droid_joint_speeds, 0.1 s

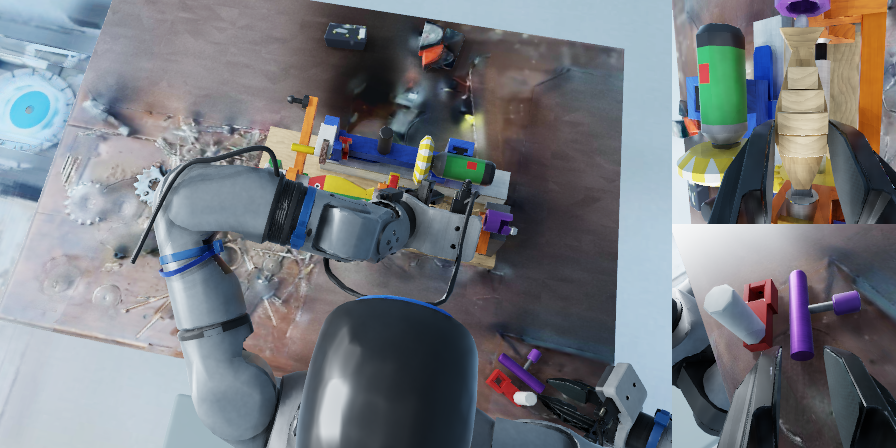R joints 7 -87 66 11 73 -54 57, 96 -226 17, 31 82 -48, 83 -48 -29, 23. L joints -112 47 -86 -30 -82 58 12, 273 -31 135, 49 -46 -74, -83 3 -56, 27. Camera -1 41 859, 31 6 -95, 19 -98 0

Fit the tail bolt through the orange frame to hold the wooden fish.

[-0.01, -0.01, 0.00, -0.03, -0.03, 0.02, -0.05, 0.71, -0.01, 0.04, -0.02, -0.01, 0.05, -0.01, -0.06, 0.84]
